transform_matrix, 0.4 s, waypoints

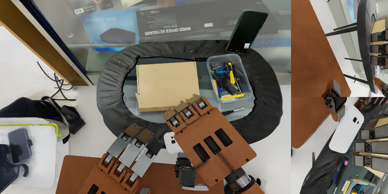R 341 -129 30, -9 -12 -99, -96 26 6, 49, tips -131 -46 137, -163 -117 125, -128 -136 127, -100 -158 117. L 241 -11 -26, 14 -24 -96, 96 26 8, 115, tips -132 41 142, -208 171 112, -183 201 109, -153 225 99. Camera 274 -41 565, 36 6 -93, 8 -100 -4
right matrix: -0.253 -0.963 -0.093 0.341 -0.957 0.263 -0.120 -0.129 0.140 0.059 -0.988 0.030; gripper: 0.049; thumb: -0.131 -0.046 0.137; index: -0.163 -0.117 0.125; middle: -0.128 -0.136 0.127; ring: -0.100 -0.158 0.117
left matrix: -0.233 0.962 0.141 0.241 0.934 0.262 -0.242 -0.011 -0.270 0.075 -0.960 -0.026; gripper: 0.115; thumb: -0.132 0.041 0.142; index: -0.208 0.171 0.112; middle: -0.183 0.201 0.109; ring: -0.153 0.225 0.099

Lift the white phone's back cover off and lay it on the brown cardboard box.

right matrix: -0.255 -0.962 -0.095 0.341 -0.957 0.266 -0.119 -0.130 0.140 0.060 -0.988 0.030; gripper: 0.048; index: -0.162 -0.116 0.126; ring: -0.100 -0.159 0.116
left matrix: -0.233 0.963 0.136 0.242 0.933 0.261 -0.247 -0.014 -0.274 0.069 -0.959 -0.026; gripper: 0.114; thumb: -0.132 0.040 0.142; index: -0.207 0.170 0.111; ring: -0.154 0.226 0.099
